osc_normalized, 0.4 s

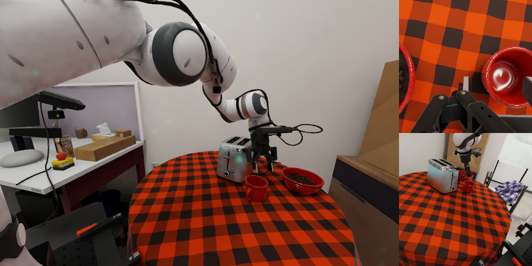R 711 -122 117, -24 -32 -92, -85 53 4, 66. Camera 139 -330 422, 67 70 -25, 72 -69 -1

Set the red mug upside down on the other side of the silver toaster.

[0.012, -0.032, -0.027, -0.012, 0.031, 0.038, -0.47]
